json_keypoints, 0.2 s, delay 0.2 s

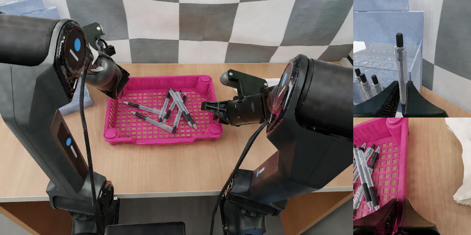R 239 -132 44, 50 34 -80, 4 -93 -37, 7. L 370 249 140, 74 61 -29, 63 -78 -3, 9. Camera -192 1 581, 62 -3 -78, -2 -100 2
{"right": {"points": [179.5, -172.3, 139.3, 238.9, -119.1, 48.5, 239.8, -144.2, 38.5]}, "left": {"points": [281.0, 175.6, 174.4, 378.8, 237.5, 139.7, 360.7, 259.8, 140.4]}}

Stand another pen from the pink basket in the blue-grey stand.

{"right": {"points": [178.4, -172.2, 137.2, 236.2, -121.2, 44.6, 236.9, -140.7, 36.6]}, "left": {"points": [277.1, 178.4, 153.6, 372.7, 242.4, 117.3, 357.5, 261.0, 118.2]}}
